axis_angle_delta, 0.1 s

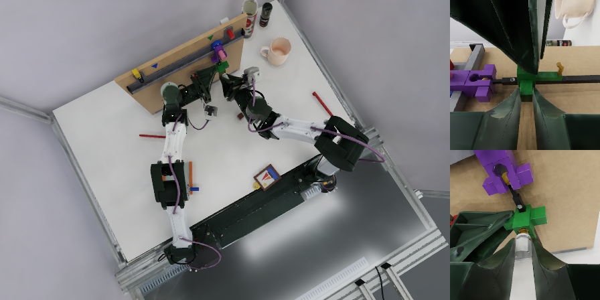R 475 -124 181, 100 0 3, 1 -95 -32, 18. L 513 -99 181, -2 -100 0, 0 0 -100, 14. Camera 166 55 958, 10 -6 -99, -49 -87 1

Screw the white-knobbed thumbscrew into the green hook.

right position: 0.3 -0.2 -0.4; rotation: 0.99 -0.14 -0.03 16.7; gripper: 0.0
left position: 0.3 0.1 -0.2; rotation: 0.03 0.37 0.93 1.4; gripper: 0.0
